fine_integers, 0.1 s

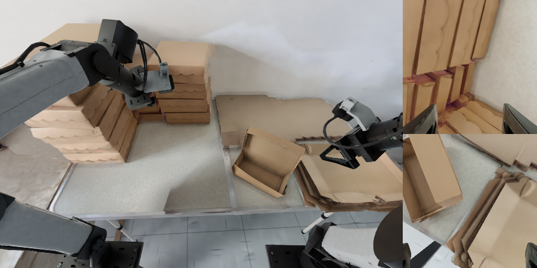R 218 -344 211, 41 28 -87, 57 -82 0, 94. L 380 168 267, 66 -12 -74, -74 -25 -62, 53. Camera -82 -12 572, 69 4 -72, 3 -100 -3
21845,-34403,21097,-27634,-8626,-7413,9400,38017,16809,26668,-20546,16682,-9004,5286

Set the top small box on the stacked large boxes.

21687,-34599,21137,-27737,-8430,-7164,9394,41493,19873,28446,-18294,15180,-8629,5286
